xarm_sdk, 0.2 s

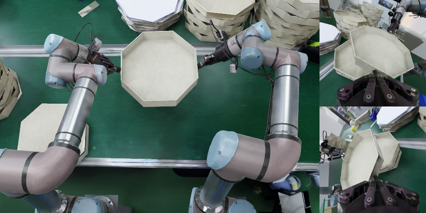R 620 -154 298, -6 68 -73, 39 -66 -64, 0. L 600 215 297, 6 -68 -73, -87 -40 30, 0. Camera 2 -7 1334, 38 3 -93, 2 -100 -2
right.set_servo_cartesian([619.7, -154.3, 298.3, -138.5, -13.3, 19.3])
right.set_gripper_position(0)
left.set_servo_cartesian([599.7, 214.8, 296.8, 157.6, -37.6, -51.1])
left.set_gripper_position(0)

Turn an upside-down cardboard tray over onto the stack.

right.set_servo_cartesian([640.4, -147.3, 285.5, -138.2, -13.4, 19.4])
right.set_gripper_position(3)
left.set_servo_cartesian([620.5, 218.0, 285.8, 157.7, -38.3, -51.7])
left.set_gripper_position(3)
